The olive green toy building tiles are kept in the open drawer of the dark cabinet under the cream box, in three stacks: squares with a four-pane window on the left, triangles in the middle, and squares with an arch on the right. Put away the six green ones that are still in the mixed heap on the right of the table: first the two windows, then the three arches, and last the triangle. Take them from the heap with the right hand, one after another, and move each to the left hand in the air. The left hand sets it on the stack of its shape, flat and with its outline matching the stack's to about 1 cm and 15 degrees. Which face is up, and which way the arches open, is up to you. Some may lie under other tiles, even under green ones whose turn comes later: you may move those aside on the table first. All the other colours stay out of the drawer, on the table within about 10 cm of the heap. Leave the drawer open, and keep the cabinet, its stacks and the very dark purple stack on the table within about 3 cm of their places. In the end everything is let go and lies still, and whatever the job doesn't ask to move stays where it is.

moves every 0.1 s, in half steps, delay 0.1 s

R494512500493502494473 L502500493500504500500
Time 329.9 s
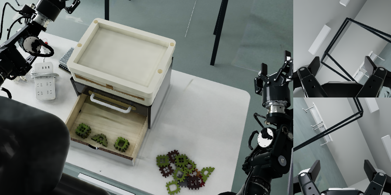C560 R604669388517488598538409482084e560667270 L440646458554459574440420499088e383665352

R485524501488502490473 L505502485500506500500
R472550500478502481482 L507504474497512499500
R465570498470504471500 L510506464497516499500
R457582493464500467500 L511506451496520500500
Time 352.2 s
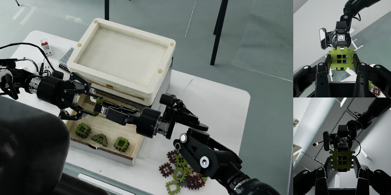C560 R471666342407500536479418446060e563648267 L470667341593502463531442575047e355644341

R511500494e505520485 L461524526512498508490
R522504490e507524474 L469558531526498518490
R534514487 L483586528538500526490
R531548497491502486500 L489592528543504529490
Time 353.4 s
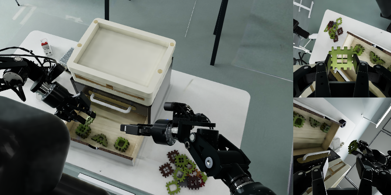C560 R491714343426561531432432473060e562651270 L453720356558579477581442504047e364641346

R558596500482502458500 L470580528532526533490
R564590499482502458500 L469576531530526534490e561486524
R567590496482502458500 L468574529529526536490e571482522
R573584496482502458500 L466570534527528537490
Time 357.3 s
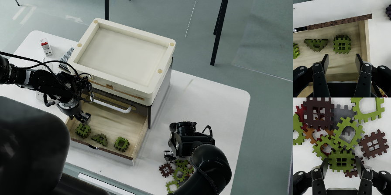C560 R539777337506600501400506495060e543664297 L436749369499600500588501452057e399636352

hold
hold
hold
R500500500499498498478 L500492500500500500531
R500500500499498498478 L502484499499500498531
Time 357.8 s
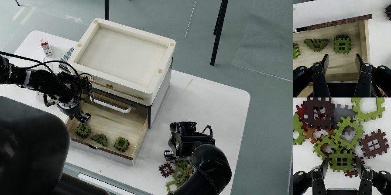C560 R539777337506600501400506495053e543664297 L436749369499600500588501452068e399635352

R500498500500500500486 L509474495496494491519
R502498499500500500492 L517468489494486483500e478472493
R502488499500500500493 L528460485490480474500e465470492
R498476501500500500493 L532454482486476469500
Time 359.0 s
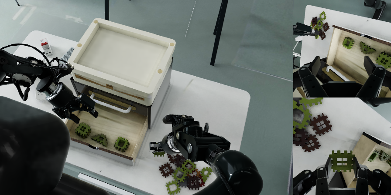C560 R510750342460589520409462487047e554649286 L455718355558578475581441505087e375627347

R422392515523496543490 L527428481470480471500
R426388513523498543490 L524428480468480472500
R431382511523498543490 L523426483468482472500
R438382506522498541490 L521426481466484472500
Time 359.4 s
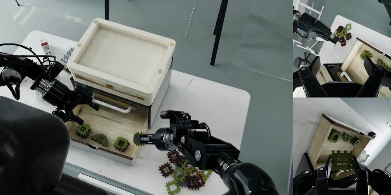C560 R493727344433567532426438476047e559646277 L461702351576557469564430531087e368628345

R445380502522498541490 L519424482464486473500
R448378498522498541490 L517422483464488473500e471516492
R455380494522498541490 L513424484465490475500e472520494
R458376490522498541490e514514463 L511422483464492473500
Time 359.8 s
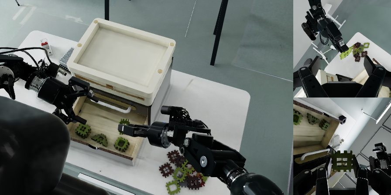C560 R482701344416538539448423463047e562645271 L465686347588531464546430555087e364629343

R467376487519498540490e514518463 L509424484464494473500
R473378485518498540490 L507424485462496474500
R481386484518500536490 L516438485469498480500
R485394482517500534490 L523456483478498487500e491528504
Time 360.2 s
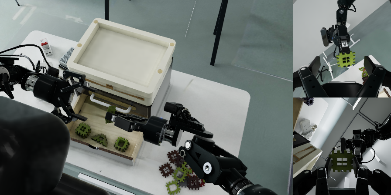C560 R475675342409507541471418451047e563648266 L468670344593504464532440573087e362632343

R479436495510500520490e502524493 L529478480489502493500e492534507
R471476507505500507490e499530509 L525492488
R480498503 L517502494
R491500499 L505502496
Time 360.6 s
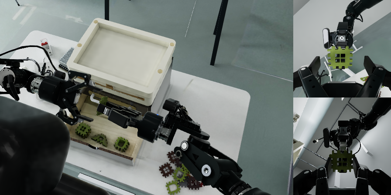C560 R471666342409497541479418446047e564650265 L473667341593500463531442576087e362635344

hold
hold
hold
L501500504501498502460
L501498508499496503460
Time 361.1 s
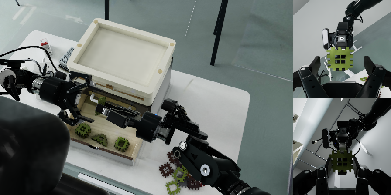C560 R471667342409497541479418446047e564651265 L473667341593501463531443576066e362635344

L500496506500496500463
L499500503500498500482e492506497
L500500500501500502491
L498500501501500502491
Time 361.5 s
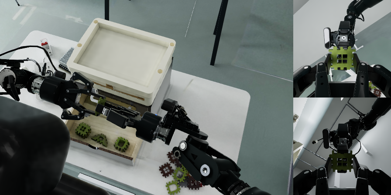C560 R471667342409497541479418446047e564651265 L473667342593501464530443576047e362635344

L498502501500500500491
hold
hold
hold
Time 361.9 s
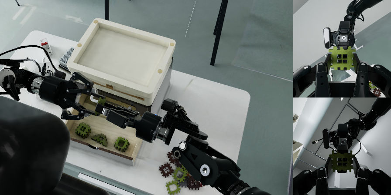C560 R471667342409497541479418446047e564651265 L473667342593501464530443576047e361635344

hold
R502500499500500500516 L494500502
R504500499500500500516 L489500504
R507500497500500500512 L473512514506500504490
R511500496 L459522522511500507490
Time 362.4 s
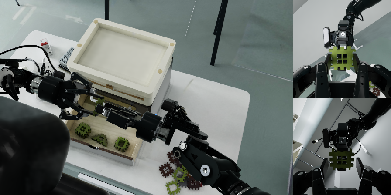C560 R471666341409496541479418446061e564651264 L470668342593503463531442575047e360636343

R522504491e505516474 L469554525525500516490e476514488
R532508488e507518467 L483582523538502526490e488516496
R531554490492504486500 L485590523542504527490
R521586494489504470500 L483592523543508529490
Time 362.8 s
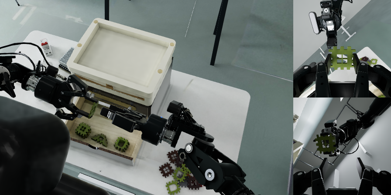C560 R476670339409501541476419447062e565652260 L465684347590527465544431558047e358637342

R521608492485504461500 L483590522541510529490
R519614488486504458500 L481588522541512529490
R525612486488502457500e502504493 L477586524539516530490
R528608485488500457500e500506496 L477586524539518530490
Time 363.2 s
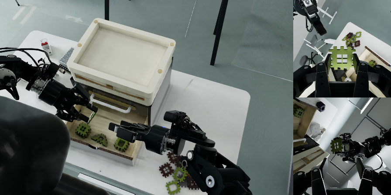C560 R480693337415532542450426455062e565652258 L460704352577557470564430531047e361637344

R535612480486502456500 L472586523537520531490
R540612476486502456500 L470584522535522531490
R546604474486500456500 L467580525534524534490
R550598473486498456500 L467578525532526535490
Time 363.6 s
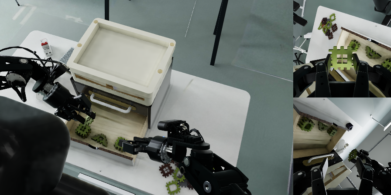C560 R491720332434565537425444465062e565652259 L451724358552583480584446498047e368638348

R555594470486498456500 L466576528530528534490
R559592469486498456500 L465574526526530535490
R564586467485498454500 L462570525525530538490e572496520
R567582464485496454500 L462568525525532538490e579494517
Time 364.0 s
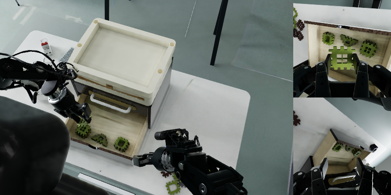C560 R503738325456585529412464470062e564653262 L443738363528595488592470475047e378639351

R571574462483496455500 L462568529523532538490
R574568459483496455500 L461572528519532540490
R579558461482496453500 L476586516510522526490
R581554459480496454500 L491598504502510512490e564554506
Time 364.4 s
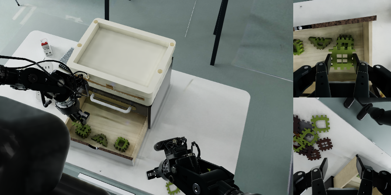C560 R519753316487598515405491471062e563655266 L436753369502600499588498453047e392643354

R563552470486496464500 L496582495e548544501
R545554478490498474500 L500556496
R521550483493500488500e486510535 L503534497
R502542493e488504530 L503524497
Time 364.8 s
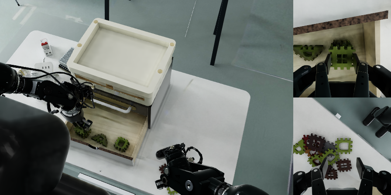C560 R529765309506600506405507470062e561659272 L435766369500600499588499452047e399651354

R501514513 L504512499
R502502510 L504504499
R502498506
R502498506
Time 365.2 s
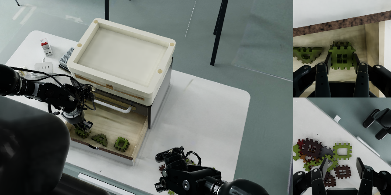C560 R529767310506600507405507470062e560659275 L436768369500600498588499452047e399652354

R502498506
R504498505
R503498503
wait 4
R500508500 L500500500500500500514
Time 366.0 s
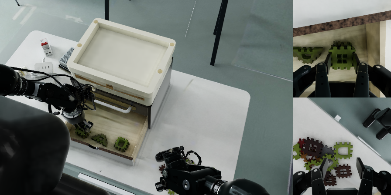C560 R529767311506600507405508470062e560660275 L436768369500600499588499452047e399652354

R500516500 L500500500500500500512
R497532497 L500494500500500500508
R496548491 L500488500
R496546489 L498474501
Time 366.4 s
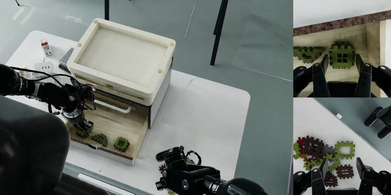C560 R530772312507599508405509470062e558662277 L436766369500600499588499452058e399650354

R494540489e489518515 L496462501
R494532489e490512514 L498438501
R495522493 L500418500e495424491
R497516497 L501428504e501430491
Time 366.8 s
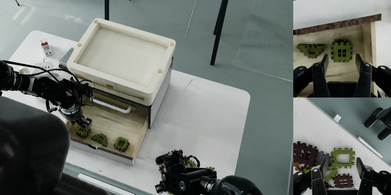C560 R530777312506599508405509470062e557665279 L436755368500600498588499453058e397644354

R495516493 L500450504
R496512491 L497476499
R496508491 L497492499
R496506491
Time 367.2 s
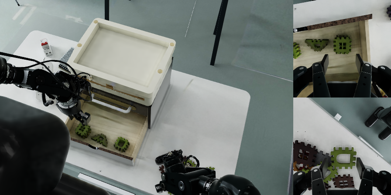C560 R530779312506599508405509470062e556666279 L436749369501600499588499452058e397636353

R496506491
R496506491
R498504494
R499502496
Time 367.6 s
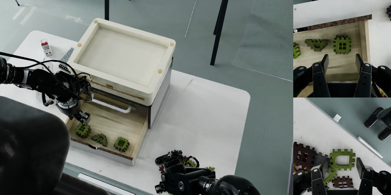C560 R530779311506600507405508470062e556666279 L436749369500600499588499452058e397636353

hold
hold
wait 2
R500500500500500500476 L500492500500500500530
R500500500500500500476 L500484500500500500530
